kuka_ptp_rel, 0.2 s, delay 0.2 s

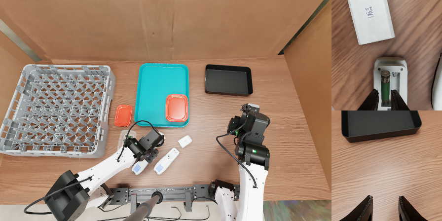R joints -16 57 54 -44 -1 0, 286 -341 234, 68 -22 -70, -29 -96 2, 21. L joints -47 86 49 -42 -4 -4, 200 48 64, 17 -10 -98, -69 -73 -4, 14. Camera 54 -33 945, 37 0 -93, -4 -100 -1

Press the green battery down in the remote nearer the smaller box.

R: GRIP(22.3)
L: PTP_REL {A1 -0.20, A2 1.50, A3 0.21, A4 0.39, A5 -0.27, A6 -0.19}
L: GRIP(13.0)
